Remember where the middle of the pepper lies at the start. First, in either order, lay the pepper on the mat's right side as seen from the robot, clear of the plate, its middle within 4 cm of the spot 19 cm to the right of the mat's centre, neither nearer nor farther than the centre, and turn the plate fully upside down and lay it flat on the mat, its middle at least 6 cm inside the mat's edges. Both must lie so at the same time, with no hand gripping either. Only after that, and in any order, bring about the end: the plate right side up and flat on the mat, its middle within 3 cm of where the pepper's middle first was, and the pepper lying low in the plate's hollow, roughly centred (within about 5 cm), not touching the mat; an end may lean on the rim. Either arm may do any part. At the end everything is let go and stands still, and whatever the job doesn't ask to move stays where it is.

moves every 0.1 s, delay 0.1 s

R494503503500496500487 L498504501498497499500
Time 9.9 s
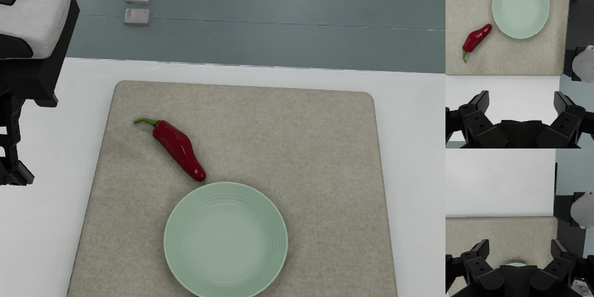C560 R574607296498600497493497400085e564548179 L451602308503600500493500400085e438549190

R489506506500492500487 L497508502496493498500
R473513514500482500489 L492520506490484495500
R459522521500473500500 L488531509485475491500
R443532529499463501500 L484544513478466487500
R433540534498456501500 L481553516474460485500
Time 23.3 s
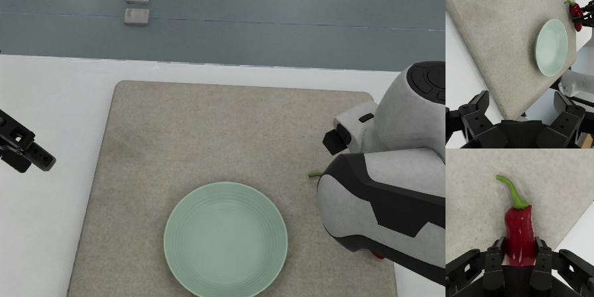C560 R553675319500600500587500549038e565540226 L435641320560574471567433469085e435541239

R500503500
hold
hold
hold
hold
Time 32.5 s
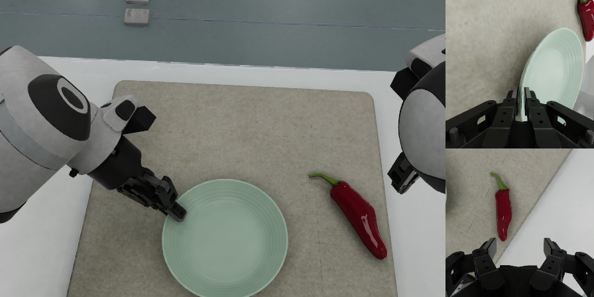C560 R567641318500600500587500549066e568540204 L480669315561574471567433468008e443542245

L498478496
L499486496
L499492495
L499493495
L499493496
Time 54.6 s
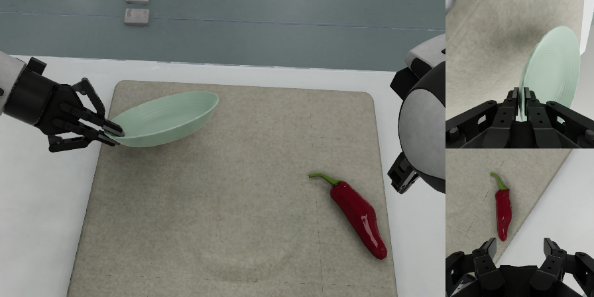C560 R566641318500600500587500549066e569540204 L456656343583554484549445568007e434549263

L499531528545541506493
L499530525539538506493
L499529522534534506493
L498526517525525505493
L497522511517518504493
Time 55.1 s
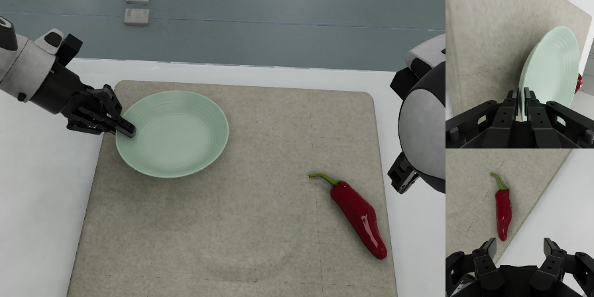C560 R566641318500600500587500549066e569540204 L457668352572567483568427503007e435553271

L496515506510512503493
L495509503506508503493
L496504502504506503493
L496501501503504504493
L496501501502504504493
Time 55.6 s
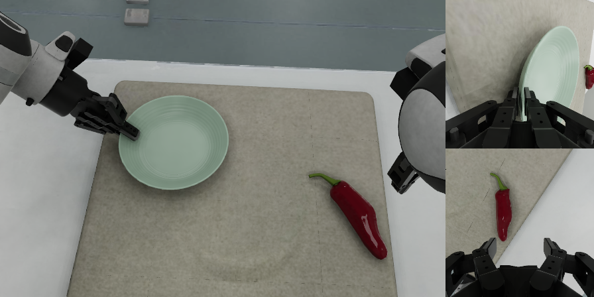C560 R566641318500600500587500549066e569540204 L458674355570569483568428485007e436556275

L496501501502504504493
L496501501502504504493
L496501501502504504493
L496501501502503503493
L496502500502502503493
L496502499
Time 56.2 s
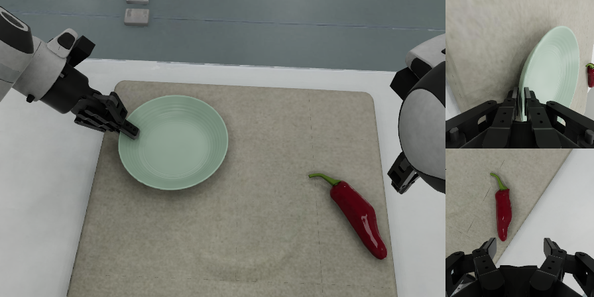C560 R566641318500600500587500549066e569540204 L458674356568571482568429482007e436556275

L497502499
L497501498
L497501498
L497501498
L497500498
L498500498
R497504500500501500506 L497499498500499500517
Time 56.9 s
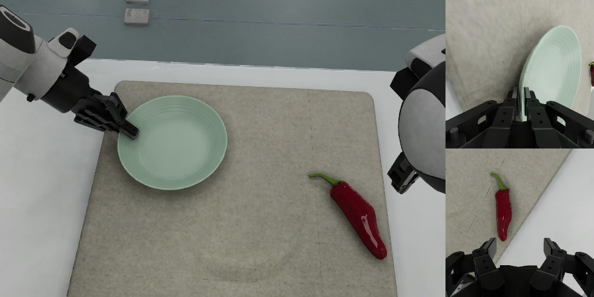C560 R566641318500600500587500549066e569540204 L457675356567572482569430481007e436556275

R493508499500501500506 L497499498500499500517
R484517499500503500505 L491492500500499500517
R476526500500504501500 L487485501499500499508
R469534499501506501500 L476471502
R466539498501506501500 L468457505499500497500
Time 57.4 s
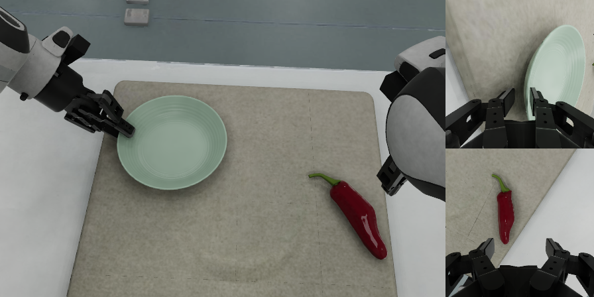C560 R563644318501600499588500548071e568540206 L453674356565574483571432480024e435555274

R470533497501506501500 L456442505498500497500
R476526496501505501500 L448432505498499497500
R485515497501504502500 L450433502497499496500
R491507497501503502500 L456437501496499496500
R494503497501503502500 L471453500496499497500
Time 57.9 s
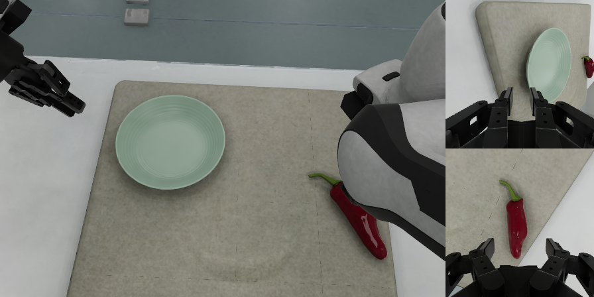C560 R555654319502600498589499545071e567540212 L436658358565574484571433478024e431553270

R495502497502503502500 L483466500495500497500
R495502497502503502500 L498480500495500497500
R495502496502503502500 L506488500495500497500
R496502496 L509493500495500497500
R498501495 L510494499495500497500
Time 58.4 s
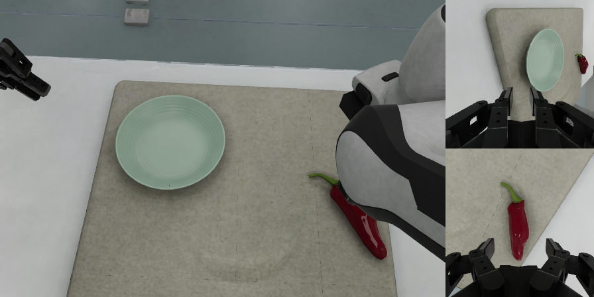C560 R554654319501600499590500543071e567540213 L425646358565574485571433478024e429552268

R500499496 L510494499495500497500
R502498497 L510494499495500497500
R502496498 L508494501496500497500
R502496498 L506496503497500498500
R501497499 L503499504
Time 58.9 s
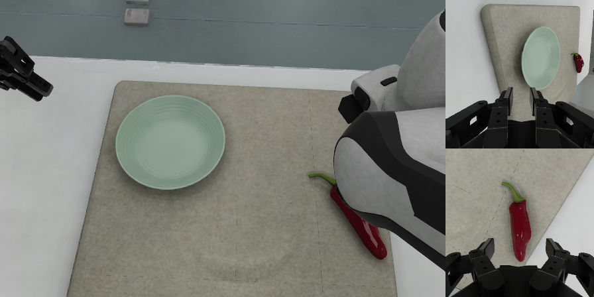C560 R554655318500600499591500542071e567540212 L427645357566573482570431480024e429552268

R500498499 L501502503
L500502502
hold
hold
hold
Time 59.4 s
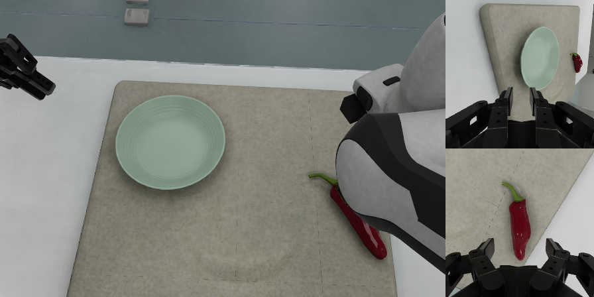C560 R554654318500600500591500542071e567540211 L427645358567572481570431481024e429553269

L500498500
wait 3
R499508501499498500500
R499516501
R498534503499496500500
R498550506500494500500
R497559508500493500500
R497561508499493500500
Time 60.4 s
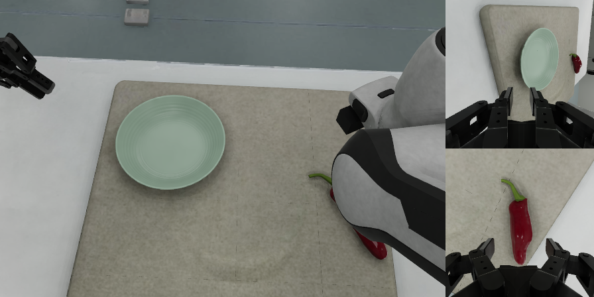C560 R554661317500600501590500544071e566540214 L427645358567572482570430482024e428553269

R497547508499494500500
R497533508499496500500
R497518508500497500500
R497508507500497500500
R497502507501497500500
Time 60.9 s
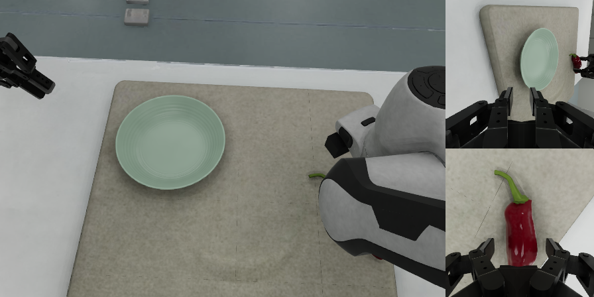C560 R554676317500600499589501546071e565540226 L427645358567572482569430482024e428553269

R497501507501497500500
R497501507501497500500
R497501507501497500500
R498502507
R499502506
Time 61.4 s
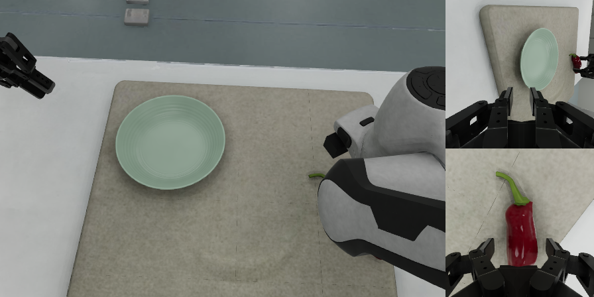C560 R553675318500600500588500548071e565540227 L427645358567572482569430482024e428553269

R500502505
R501503504
R502503502
R502502501
hold
